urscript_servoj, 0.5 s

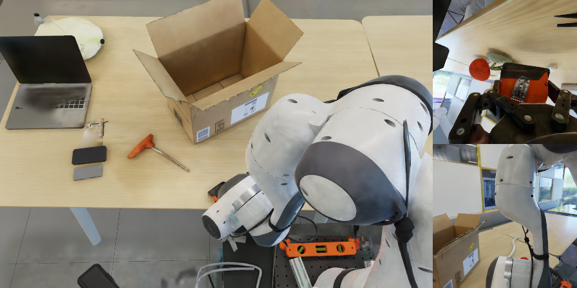R joints 37 29 13 -146 -82 110 159, 351 128 65, 59 -66 -47, 63 74 -25, 83. Camera -5 343 972, 46 0 -89, 1 -100 1
servoj([0.6497, 0.5130, 0.2347, -2.5446, -1.4239, 1.9245, 2.7689])
rq_move(15)

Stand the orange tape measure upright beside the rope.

servoj([0.6549, 0.6055, 0.2214, -2.4973, -1.4551, 1.9253, 2.8132])
rq_move(130)
